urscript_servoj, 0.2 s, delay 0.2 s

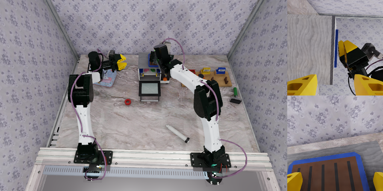R joints 31 123 106 -15 25 26, 557 -53 195, 87 3 -49, -6 -98 -17, 79. L joints 3 132 86 45 75 -92, 535 170 171, 30 -95 -2, 5 0 100, 40. Camera -167 13 906, 53 4 -85, 3 -100 -2
servoj([0.5439, 2.1546, 1.8583, -0.2705, 0.4336, 0.4606]) # right
rq_move(39) # right
servoj([0.0500, 2.3021, 1.5063, 0.7898, 1.3105, -1.6056]) # left
rq_move(146) # left

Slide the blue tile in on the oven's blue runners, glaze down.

servoj([0.5399, 2.1720, 1.8382, -0.2296, 0.4446, 0.4527]) # right
rq_move(37) # right
rq_move(144) # left
